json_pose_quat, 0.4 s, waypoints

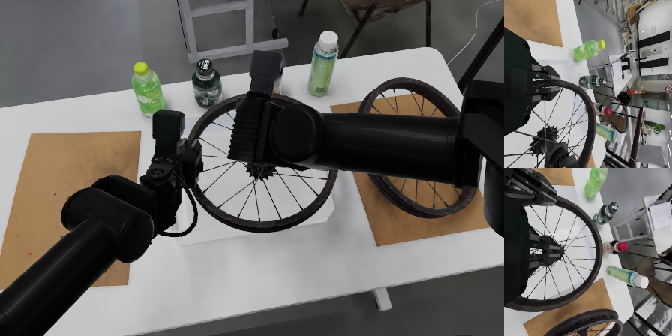R 576 -24 172, 42 -13 -90, -29 -96 0, 9. L 610 121 121, 79 -21 -58, -26 -97 0, 17. Camera 142 49 892, 46 -6 -88, -12 -99 0
{"right": {"position": [0.576, -0.024, 0.172], "rotation": [0.033, 0.963, -0.142, 0.225], "gripper": 0.009}, "left": {"position": [0.610, 0.121, 0.121], "rotation": [0.061, 0.880, -0.117, 0.455], "gripper": 0.017}}

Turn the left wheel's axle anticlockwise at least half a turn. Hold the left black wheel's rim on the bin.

{"right": {"position": [0.574, -0.026, 0.168], "rotation": [-0.001, 0.975, 0.003, 0.224], "gripper": 0.000}, "left": {"position": [0.611, 0.120, 0.123], "rotation": [0.063, 0.880, -0.114, 0.458], "gripper": 0.000}}
